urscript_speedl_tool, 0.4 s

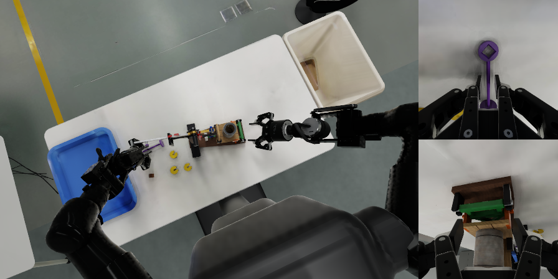R 170 835 130, -60 80 8, -9 3 -100, 62. L -270 907 64, 13 95 30, -41 -22 88, 25. Camera 926, 0 99 12, 100 0 0

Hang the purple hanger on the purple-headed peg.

speedl(in_tool([0.000, 0.000, 0.000, 0.00, 0.00, 0.00]), a=5) # right
rq_move(74) # right
speedl(in_tool([0.000, 0.000, 0.000, 0.00, 0.00, 0.00]), a=5) # left
rq_move(197) # left
